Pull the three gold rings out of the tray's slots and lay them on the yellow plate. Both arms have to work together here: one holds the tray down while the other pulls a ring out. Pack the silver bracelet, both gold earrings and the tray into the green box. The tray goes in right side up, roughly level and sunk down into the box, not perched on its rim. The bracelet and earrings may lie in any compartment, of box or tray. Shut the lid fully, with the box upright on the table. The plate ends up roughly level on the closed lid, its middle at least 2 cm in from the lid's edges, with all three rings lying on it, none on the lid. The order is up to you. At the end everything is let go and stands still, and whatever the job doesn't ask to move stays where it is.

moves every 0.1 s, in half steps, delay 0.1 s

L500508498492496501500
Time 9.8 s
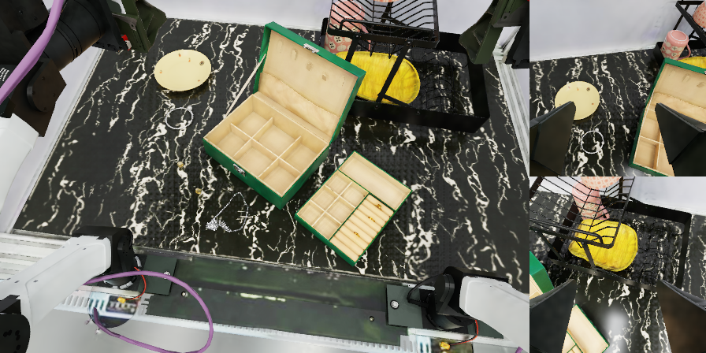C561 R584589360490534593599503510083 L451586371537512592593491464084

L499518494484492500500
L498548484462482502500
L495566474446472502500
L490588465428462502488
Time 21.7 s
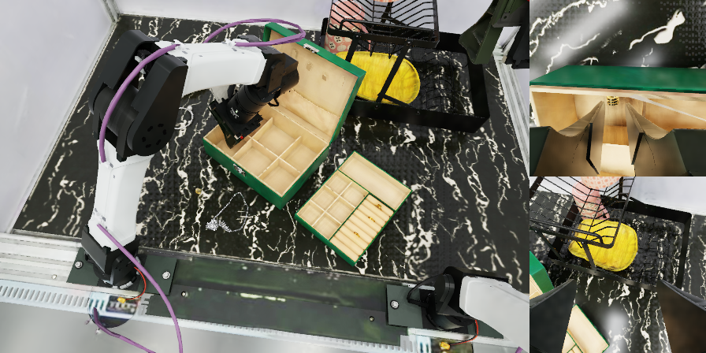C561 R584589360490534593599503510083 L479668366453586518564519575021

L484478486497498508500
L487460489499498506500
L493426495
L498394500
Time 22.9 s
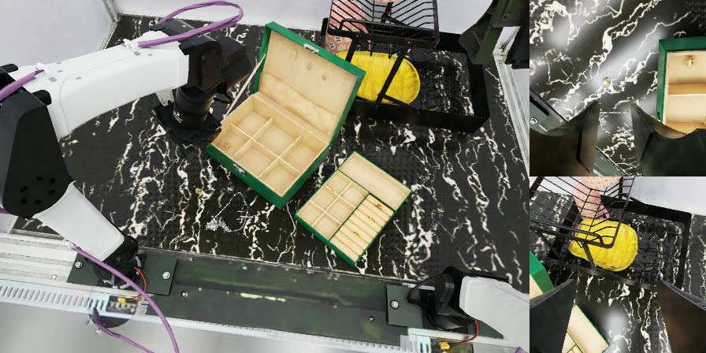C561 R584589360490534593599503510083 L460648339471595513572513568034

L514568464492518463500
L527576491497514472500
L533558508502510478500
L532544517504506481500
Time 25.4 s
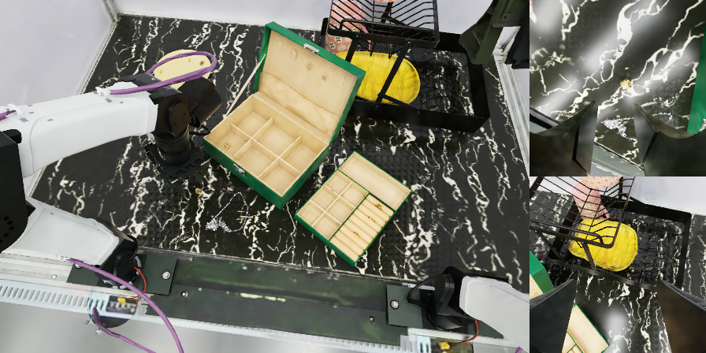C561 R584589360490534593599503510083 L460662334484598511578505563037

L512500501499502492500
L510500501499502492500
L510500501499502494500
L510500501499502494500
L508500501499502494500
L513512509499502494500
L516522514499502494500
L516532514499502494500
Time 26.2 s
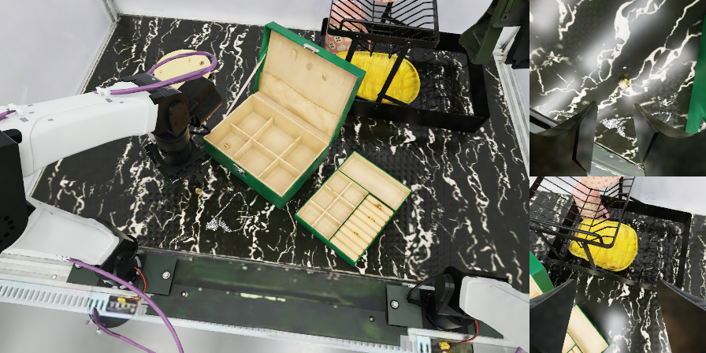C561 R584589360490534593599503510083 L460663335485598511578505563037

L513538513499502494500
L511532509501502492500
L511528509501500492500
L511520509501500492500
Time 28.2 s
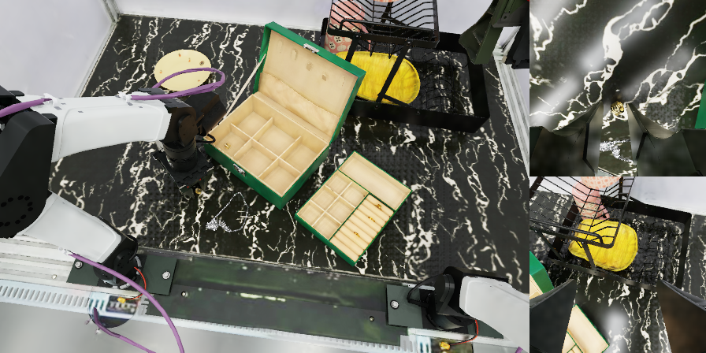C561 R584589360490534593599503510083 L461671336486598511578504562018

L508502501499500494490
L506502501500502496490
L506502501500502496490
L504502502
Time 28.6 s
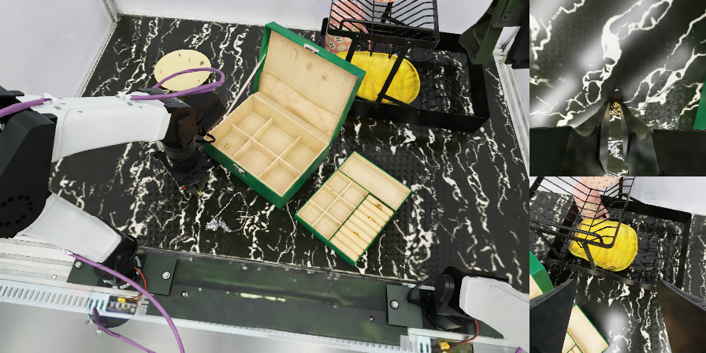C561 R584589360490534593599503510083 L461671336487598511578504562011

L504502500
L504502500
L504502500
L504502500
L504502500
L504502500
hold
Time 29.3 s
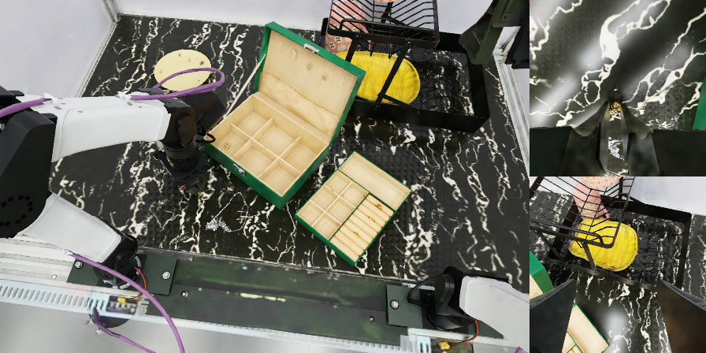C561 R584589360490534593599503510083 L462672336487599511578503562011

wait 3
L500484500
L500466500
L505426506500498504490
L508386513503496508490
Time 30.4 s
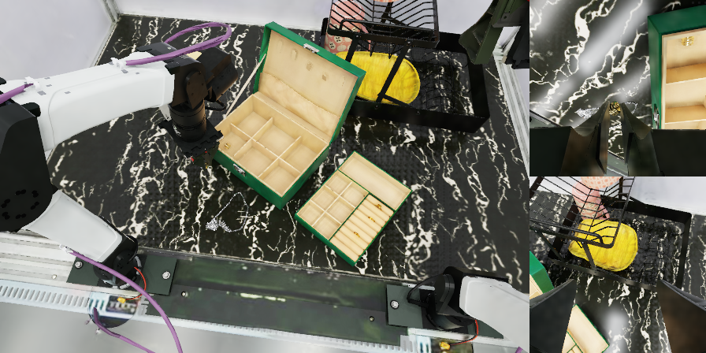C561 R584589360490534593599503510083 L471651348483597515576504565011

L523474596511476561490
L514500587513476559490
L496528557511482547490
L488544538512486535490
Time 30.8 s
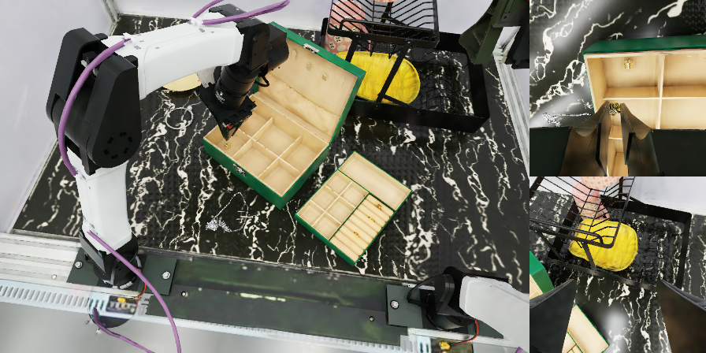C561 R584589360490534593599503510083 L479654363459590513567520572011

L482554518511492523490
L485560514512496515490
L489554509509498511490
L493542511509500509490
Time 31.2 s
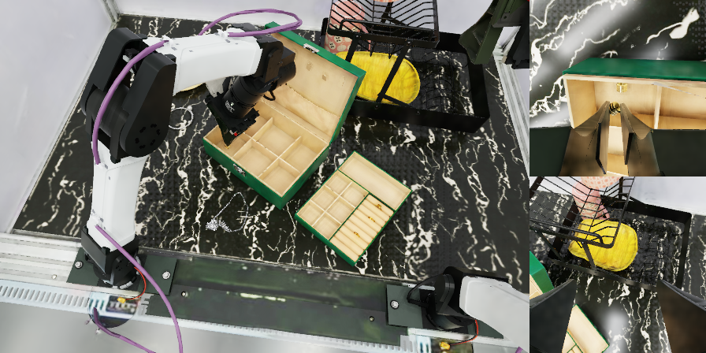C561 R584589360490534593599503510083 L477665363452587512563525574011

L498518514511500507504
L497500512511500507500
L495492509509500507500
L492490505507500509500
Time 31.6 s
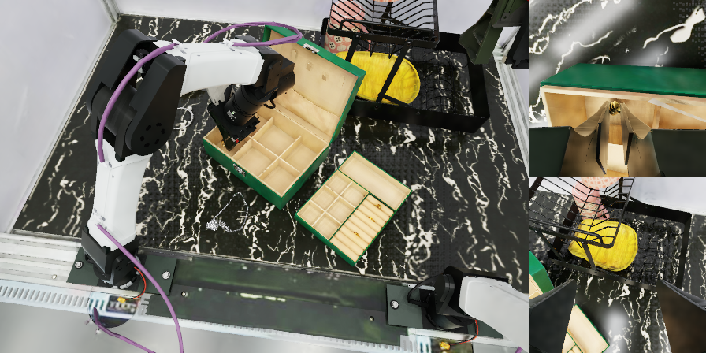C561 R584589360490534593599503510083 L478668364453587513563523575011

L490490503507500509500
L490490503505500509514
L490490503505502509512
L490490503505502509509
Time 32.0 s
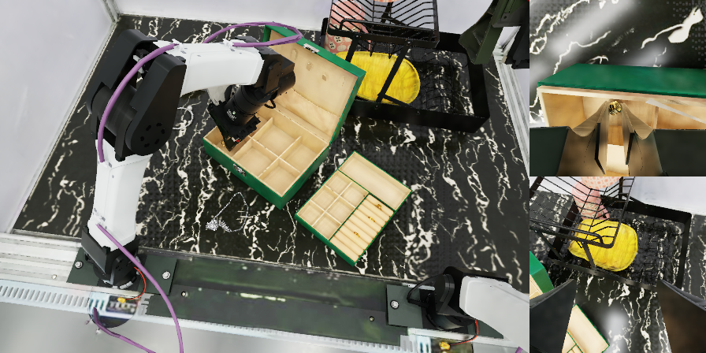C561 R584589360490534593599503510083 L478668364453587514563522575022

L490490503505502509500
L490488503505502509500
L488488501505502509500
L488488501505502509500
L488488501505502509500
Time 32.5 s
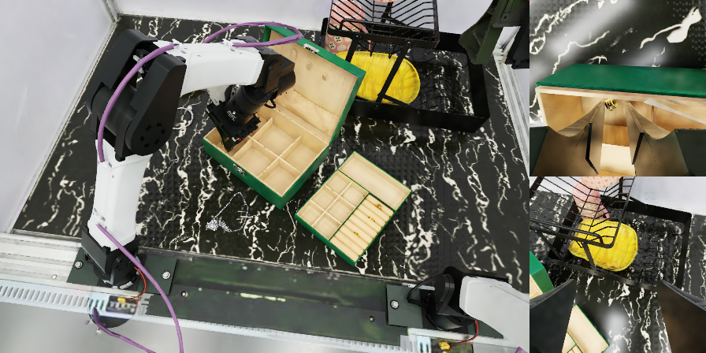C561 R584589360490534593599503510083 L478669364453587514563522575022

L490470503505502509500
L490452503505502509500
L490414501503502510500
L494378505505502506500
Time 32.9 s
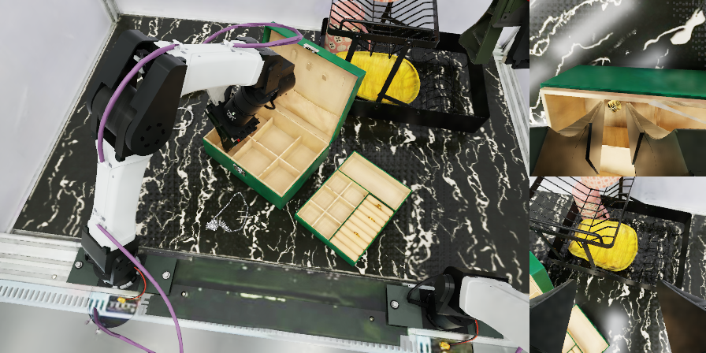C561 R584589360490534593599503510083 L477668364451586513562524574022

L489364507502518498500
L476366501497532492500
L450384502488556487505
L439402513482570480505
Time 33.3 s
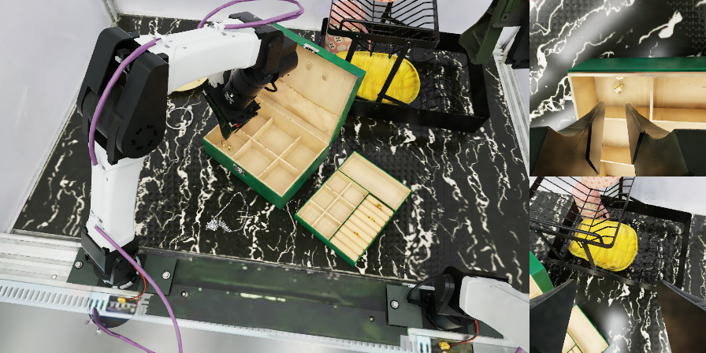C561 R584589360490534593599503510083 L477652365456588518571522567023

L425434529475580477516
L422464537471588475512
L425490551471594473520
L428502560473600471512
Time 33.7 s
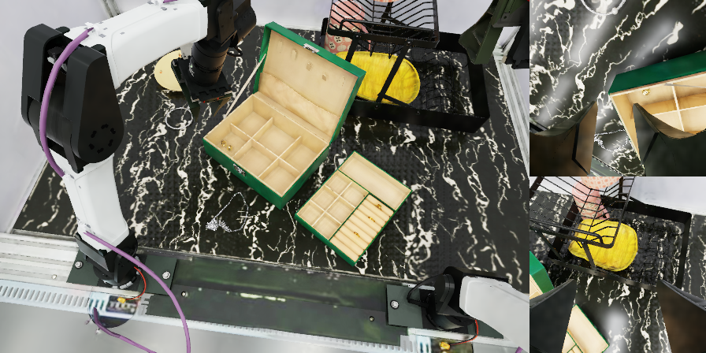C561 R584589360490534593599503510083 L464646369470594517588521543039

L430514574475602471520
L431526582477606470512
L445546585479598472520
L459554583485590474513
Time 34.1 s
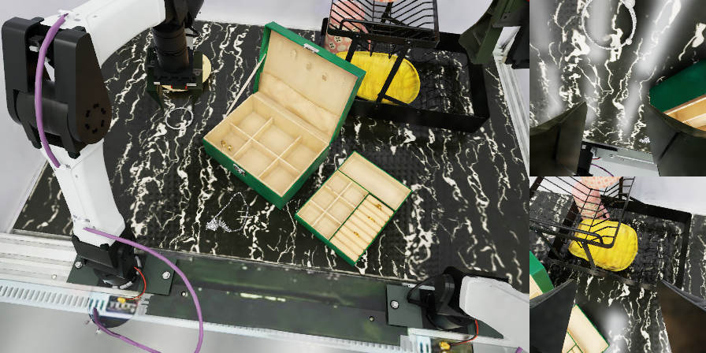C561 R584589360490534593599503510083 L448652379489599507599511496063

L485554560496566478520
L503554542504546483512
L514538531509528487508
L514532521509516491500
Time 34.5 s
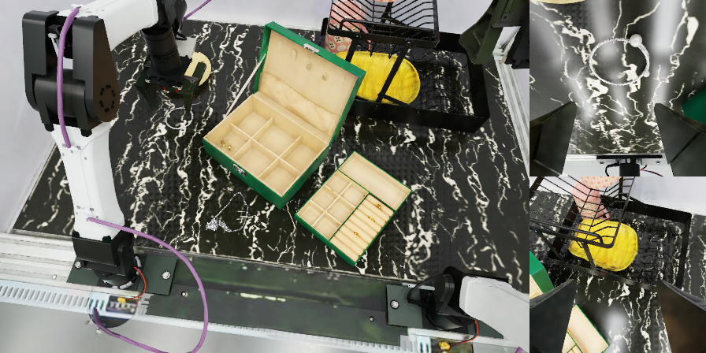C561 R584589360490534593599503510083 L445662385497600503596504472082

L514518517507508491500
L512510515505506493500
L512502513503504494500
L511500511503504494500
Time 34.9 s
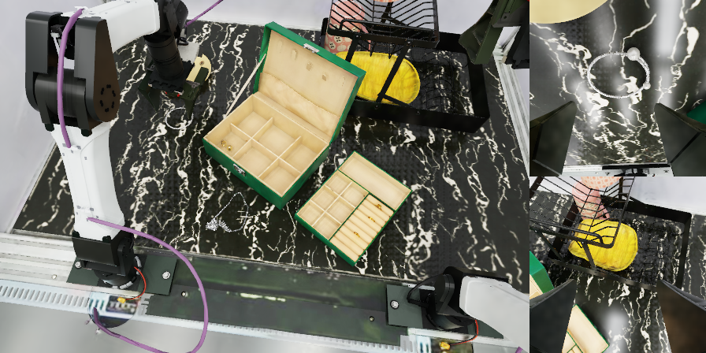C561 R584589360490534593599503510083 L445664386498600505595504469082

L511500509501502494500
L511498509501502494500
L511498507501502494500
L511498507501502494500
L511496507501502494500
L511496507501502494500
L511496507503502494500
L511496507503502494500
L511496507501502494500
L511496507501502494500
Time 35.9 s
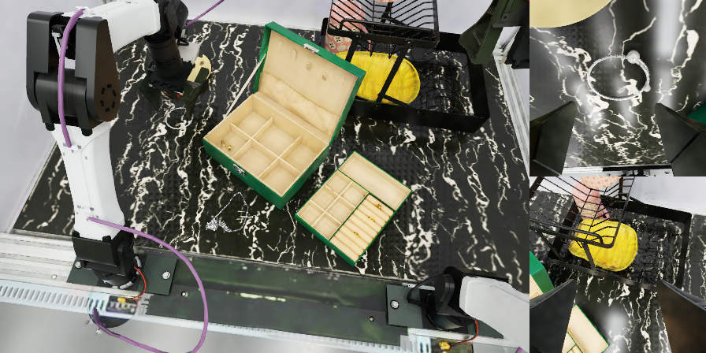C561 R584589360490534593599503510083 L445665386498600505595503469082

L511496507501502494500
L511496507501502494500
L511496507501502494500
L511496507501502494500
L509496507
L507496507
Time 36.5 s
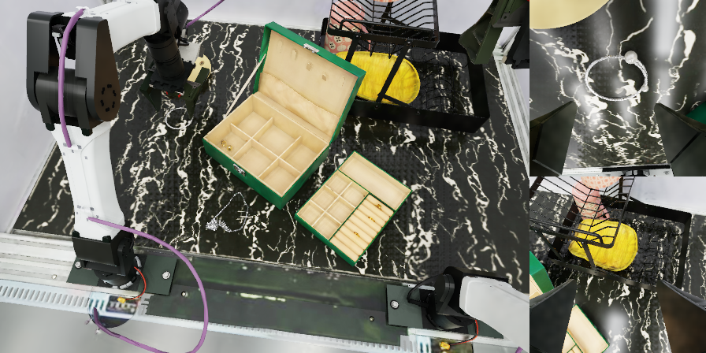C561 R584589360490534593599503510083 L446665386500600504595502468082

L505494508
L503492508
L501492508
L501492508
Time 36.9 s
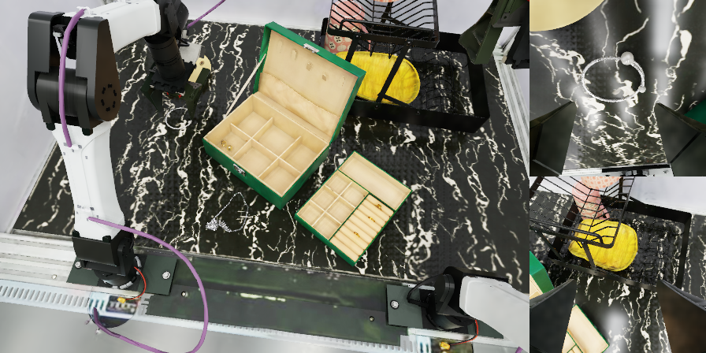C561 R584589360490534593599503510083 L446665386501600504595501468082

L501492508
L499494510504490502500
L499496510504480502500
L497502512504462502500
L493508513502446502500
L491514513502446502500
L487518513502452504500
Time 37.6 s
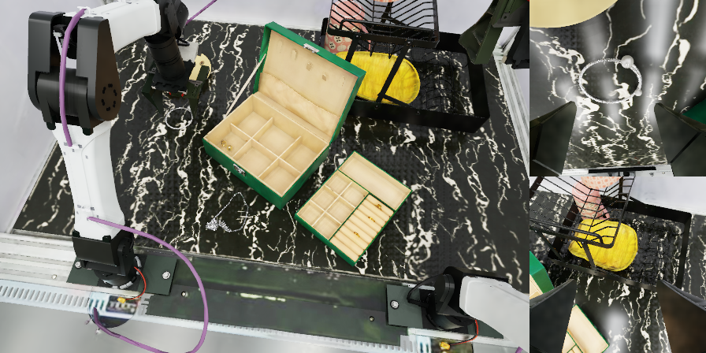C561 R584589360490534593599503510083 L447666386501600504598500481082

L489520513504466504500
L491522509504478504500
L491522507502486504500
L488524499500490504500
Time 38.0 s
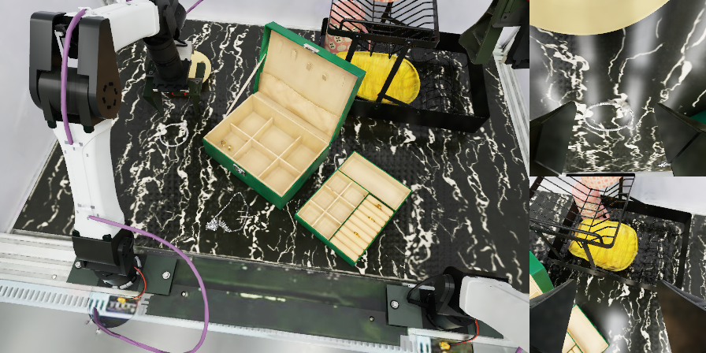C561 R584589360490534593599503510083 L447667388501600506600499494082

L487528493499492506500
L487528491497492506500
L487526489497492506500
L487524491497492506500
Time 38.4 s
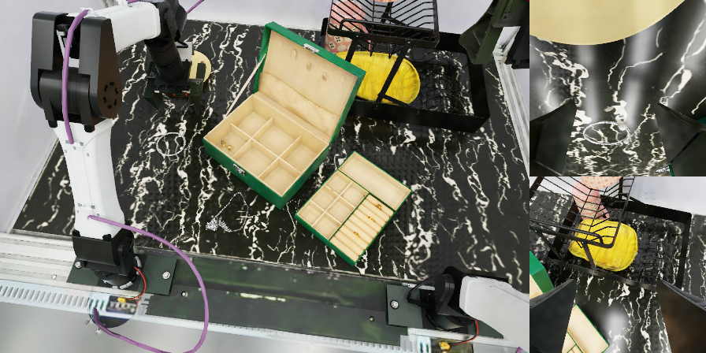C561 R584589360490534593599503510083 L447669389501600507600499496082

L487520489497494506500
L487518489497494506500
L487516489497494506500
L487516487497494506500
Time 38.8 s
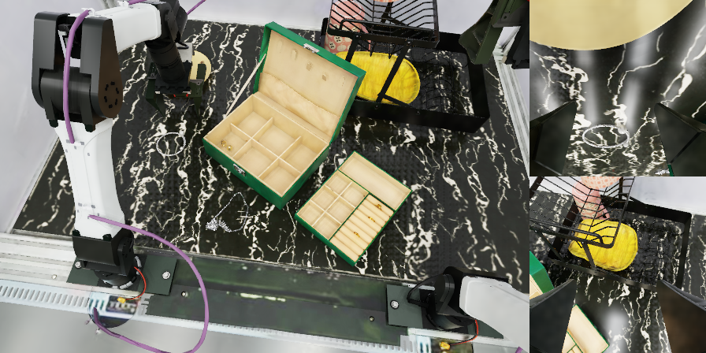C561 R584589360490534593599503510083 L447670389501600507600499496082

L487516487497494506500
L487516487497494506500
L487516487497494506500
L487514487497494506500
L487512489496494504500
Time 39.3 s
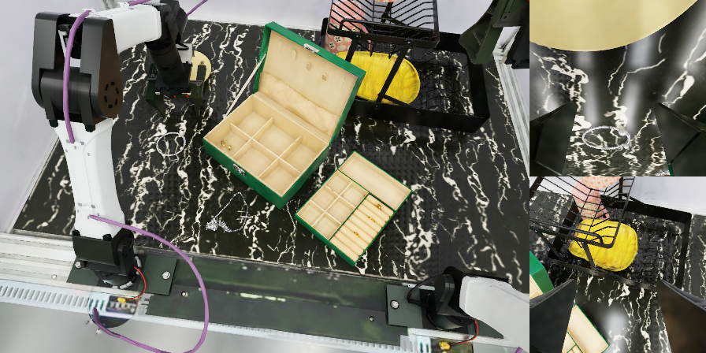C561 R584589360490534593599503510083 L447671388501600507600500497082

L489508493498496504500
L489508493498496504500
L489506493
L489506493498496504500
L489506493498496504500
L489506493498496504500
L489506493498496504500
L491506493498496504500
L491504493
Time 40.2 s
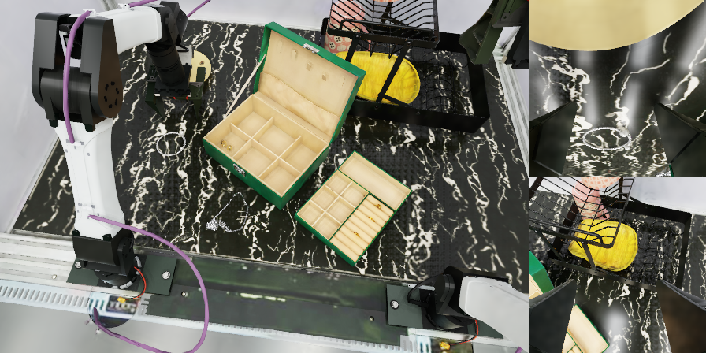C561 R584589360490534593599503510083 L447672388500600507600500497082

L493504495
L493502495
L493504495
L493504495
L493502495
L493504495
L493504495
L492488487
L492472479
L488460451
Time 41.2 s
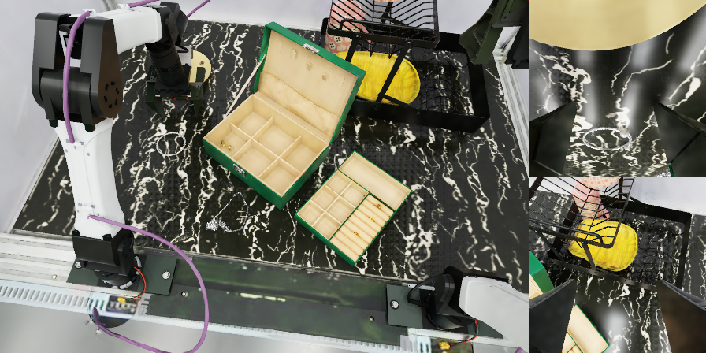C561 R584589360490534593599503510083 L446672388499600507600501498082

L485446423
L483446403
L483450405
L488476427
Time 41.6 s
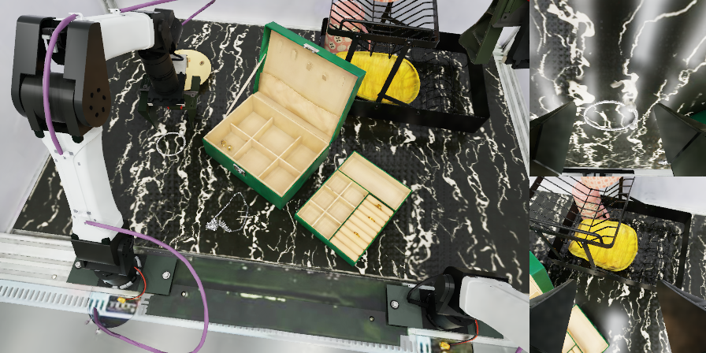C561 R584589360490534593599503510083 L444667374499600503600502498082

L490500451
L496514482506500499500
L498516500506500499500
L499508510508500499500
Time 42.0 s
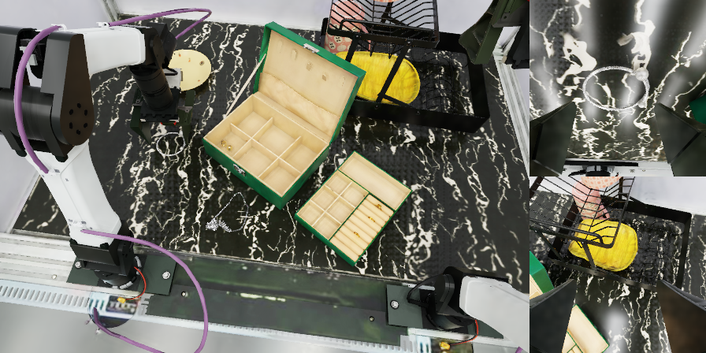C561 R584589360490534593599503510083 L443669367498600502600502498082

L501506510508500499500
L498506504
L498506502
L500506504
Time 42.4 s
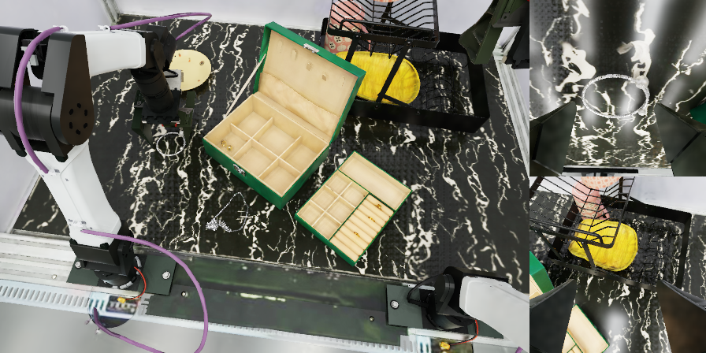C561 R584589360490534593599503510083 L443671368499600505600501498082

L500506502
L498508500
L498510500
L498506500
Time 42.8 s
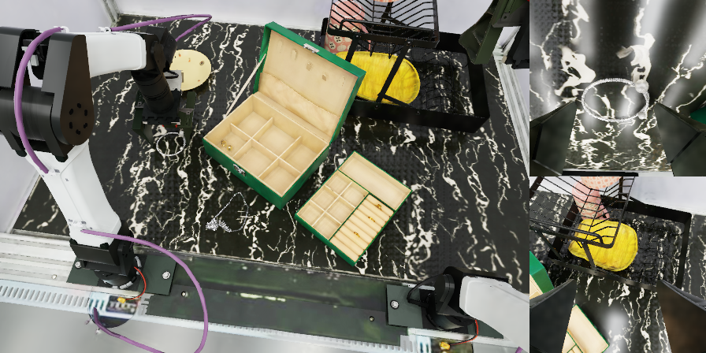C561 R584589360490534593599503510083 L443671368499600506600501498082

L498506500
L498504498
L498504496
L498504496
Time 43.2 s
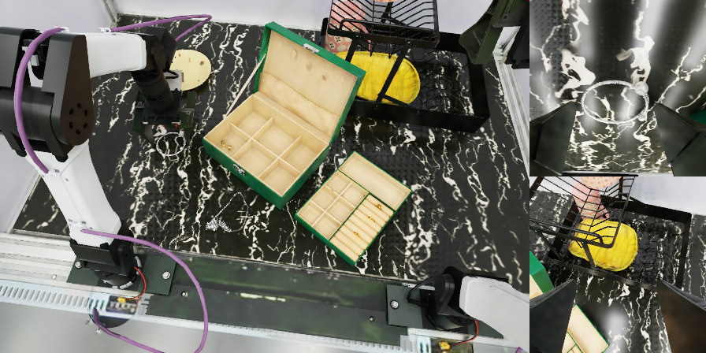C561 R584589360490534593599503510083 L443672368499600506600501498082

L498504496
L498504498
L498504498
L498504496
L498504496
L498504496
L498502496
L498502498
hold
L500502498498500500460
L500502498498500500460
L498502498498500500460
L498502498498500500460
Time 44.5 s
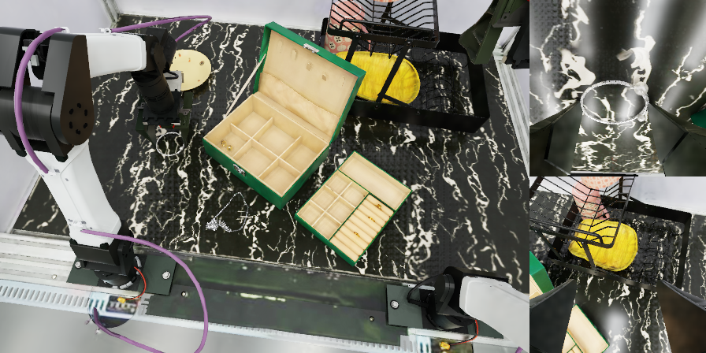C561 R584589360490534593599503510083 L443672368499600506600501498069

L500502498498500500460
L500502498498500500460
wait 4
R496504496500490496500 L500486498
R491510495497482492500 L498468498
R472530485492456481500 L506426495502504500490
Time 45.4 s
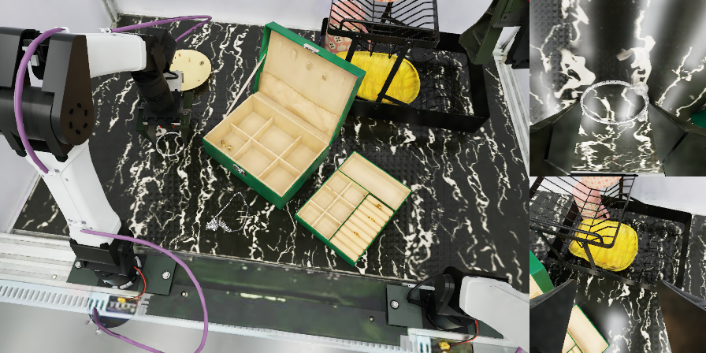C561 R583589360488534593599502512083 L443672368499600506600501498069

R455552473489434471500 L514384498506510497490
R433574463484412464493 L548354497515526492490
R420588455481400458493 L581336489525542487490
R414600447479392456486 L623350468528558485490
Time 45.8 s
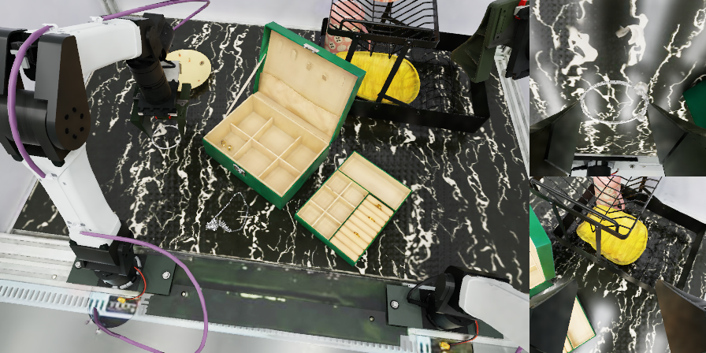C561 R579594357470540587593491536080 L445661368499600506600501495069

R411602442479388456491 L650374453528566483490
R410596436481386458485 L665404449528566485490
R408586432483382460491 L670422451530564484490
R409586428483384460485 L662440460532556484490
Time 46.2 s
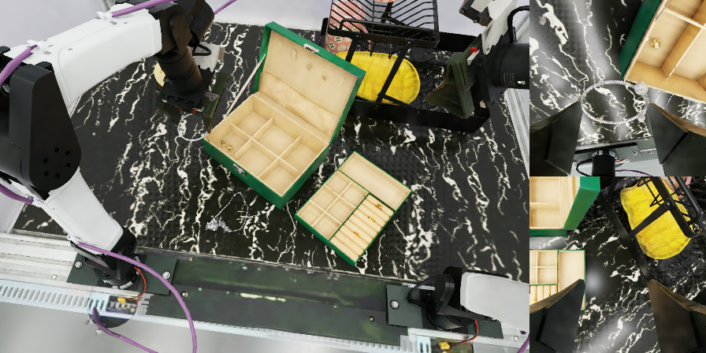C561 R568611351443561555555480581061 L470645359509598517591499459069

R415588425481386460491 L653450469534548484490
R419594421481388460485 L627466486534536484490
R429596422481390460490 L606480498532524484490
R437602423481392456484 L570504512526512485490
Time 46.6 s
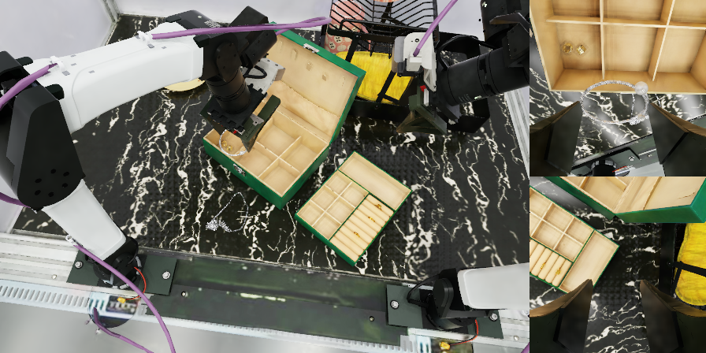C561 R554625343437576515501482598044 L490644351518596522578500437069

R443606426481394456490 L544530517519504488490
R452616433481402458492 L522540516513500490490
R461624438483412460500 L518534514509500493490
R484622451487440471500 L520512516511500491490
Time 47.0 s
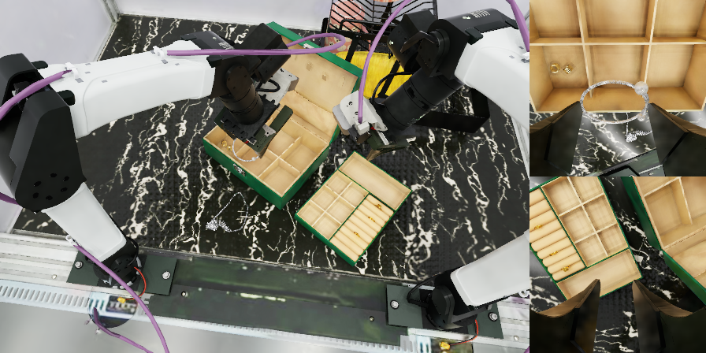C561 R544639337452586485455491589034 L493650351520595526576502436069

R501618460488462479500 L520498516511500491490
R511588477493482489500 L517492512509500493490
R511562489495490494500 L515490508507500493490
R507534489496494496500 L513490507507500493490
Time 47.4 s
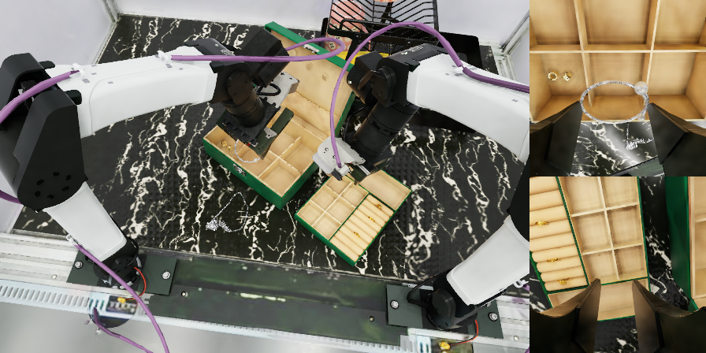C561 R542656333465590474438498578033 L493651352521594527577502436069

R508522485494496497500 L513490507507500493490
R510514479490498497500 L513490505505500493490
R511514475487498495500 L513492505506500495490
R511512471485498496500 L511492505506500495490
